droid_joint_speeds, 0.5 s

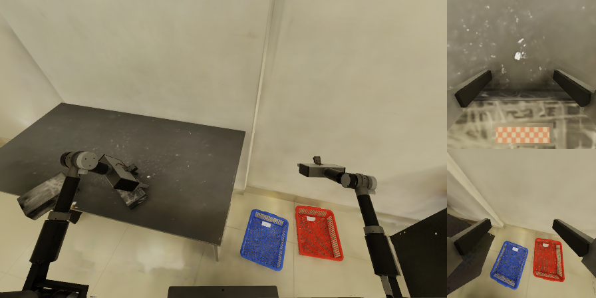R joints 109 -78 -87 -78 17 52 -6, 707 -414 710, 73 1 -69, -1 -100 -3, 82. L joints -98 -86 97 -107 -21 91 34, 605 356 748, 33 -33 -88, -72 -70 -1, 82. Torso joints 530. Base. Camera 145 1 1462, 67 0 -75, -1 -100 0

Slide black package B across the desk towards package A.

[0.00, 0.00, 0.00, 0.00, 0.00, 0.00, 0.00, 0.00, 0.09, 0.08, -0.08, -0.09, -0.13, 0.04, 0.11, 0.01, 0.000, 0.000, 0.000, 0.000]
